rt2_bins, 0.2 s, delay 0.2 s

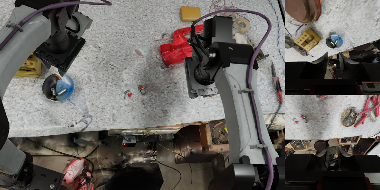R 336 -154 142, 24 1 -97, 41 -91 9, 28. L 287 230 122, 12 1 -99, -20 -98 -3, 40. Camera -2 -3 843, 37 -1 -93, 28 -95 13

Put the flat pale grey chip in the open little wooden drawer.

0 131 145 123 129 132 133 174 128 129 133 128 124 127 138
